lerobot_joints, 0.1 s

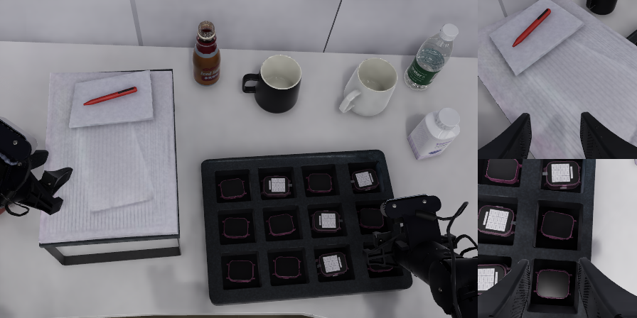R joints 3 54 -29 1 38 -8, 223 -281 108, 49 6 -87, 17 -98 3, 41. L joints 16 64 -48 -43 53 67, 297 267 199, 59 -40 -70, -56 -83 0, 41. Camera -14 21 933, 41 -5 -91, 1 -100 6
{"right_j1.pos": 3.4, "right_j2.pos": 53.5, "right_j3.pos": -29.0, "right_j4.pos": 1.5, "right_j5.pos": 37.9, "right_j6.pos": -7.6, "right_grip.pos": 41, "left_j1.pos": 15.5, "left_j2.pos": 64.3, "left_j3.pos": -48.4, "left_j4.pos": -42.9, "left_j5.pos": 53.1, "left_j6.pos": 67.2, "left_grip.pos": 42}

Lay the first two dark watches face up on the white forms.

{"right_j1.pos": 3.1, "right_j2.pos": 59.1, "right_j3.pos": -31.3, "right_j4.pos": 5.8, "right_j5.pos": 36.9, "right_j6.pos": -16.3, "right_grip.pos": 41, "left_j1.pos": 5.7, "left_j2.pos": 64.7, "left_j3.pos": -50.5, "left_j4.pos": -38.5, "left_j5.pos": 52.6, "left_j6.pos": 61.9, "left_grip.pos": 41}
